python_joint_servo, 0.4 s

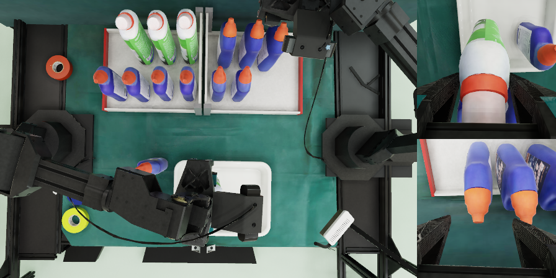R joints -42 7 -16 1 99 -127, 265 -178 275, -1 1 -100, 9 100 1, 59. L joints -14 19 -35 2 94 -10, -105 -4 285, -2 -20 -98, -100 5 1, 45. Camera -4 0 854, 3 -2 -100, 1 -100 2
right.servo_j([-0.741, 0.123, -0.277, 0.010, 1.721, -2.216])
right.gripper.move(0.059)
left.servo_j([-0.241, 0.329, -0.618, 0.037, 1.648, -0.181])
left.gripper.move(0.045)

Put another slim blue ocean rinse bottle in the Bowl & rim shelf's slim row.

right.servo_j([-0.472, 0.150, -0.313, 0.039, 1.693, -1.647])
right.gripper.move(0.061)
left.servo_j([-0.078, -0.107, -0.084, 0.090, 1.523, -0.355])
left.gripper.move(0.000)
